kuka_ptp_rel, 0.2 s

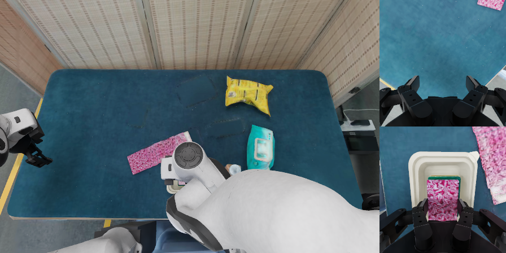R joints 31 -5 12 -169 5 163 -96, 241 -28 68, -1 0 -100, 100 -1 -1, 52. L joints 13 -18 22 -154 10 137 36, 328 470 192, 0 0 -100, -82 -58 0, 84. Camera 125 -34 867, 38 0 -93, -4 -100 -1

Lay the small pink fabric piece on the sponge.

R: PTP_REL {A1 -0.78, A2 2.20, A3 0.23, A4 0.12, A5 -3.20, A6 2.19, A7 2.95}
R: GRIP(38.2)
